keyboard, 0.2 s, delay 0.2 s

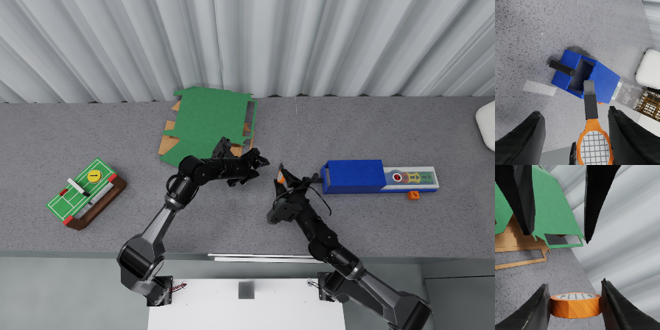R 104 814 294, -38 28 88, 46 -77 44, 36. L 39 815 329, 72 64 28, 51 -75 41, 46. Camera 1056, 0 92 38, 100 0 0

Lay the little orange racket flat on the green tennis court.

R> a1 x7 L> x1
